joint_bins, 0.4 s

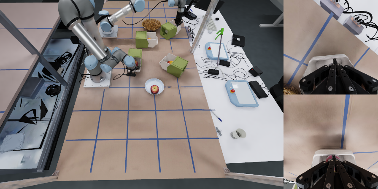R joints 55 -96 143 -120 -65 56, 351 -313 64, 4 50 -86, -100 8 0, 0. L joints -78 -155 -29 -86 81 -23, 893 384 65, 3 -15 -99, 56 -82 14, 0. Camera 424 -1133 1005, 0 49 -87, 100 -1 0

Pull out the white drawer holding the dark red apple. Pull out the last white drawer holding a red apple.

127 113 119 152 128 127 1 128 134 124 132 130 127 0
